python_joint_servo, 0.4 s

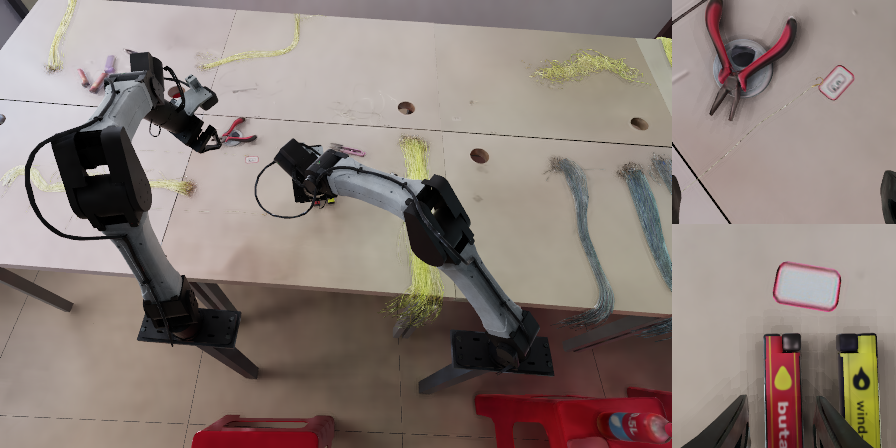R joints 56 143 123 -46 19 38, 364 105 25, 48 12 -87, 24 -97 0, 33. L joints 14 109 90 -52 22 45, 437 382 123, 39 -29 -88, -58 -81 1, 97. Camera -180 15 846, 48 3 -88, 8 -100 1
right.servo_j([0.979, 2.504, 2.141, -0.812, 0.338, 0.670])
right.gripper.move(0.033)
left.servo_j([0.236, 1.905, 1.573, -0.899, 0.376, 0.791])
left.gripper.move(0.097)

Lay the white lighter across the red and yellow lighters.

right.servo_j([0.980, 2.506, 2.192, -0.878, 0.336, 0.672])
left.servo_j([0.229, 1.903, 1.567, -0.892, 0.375, 0.786])
left.gripper.move(0.098)
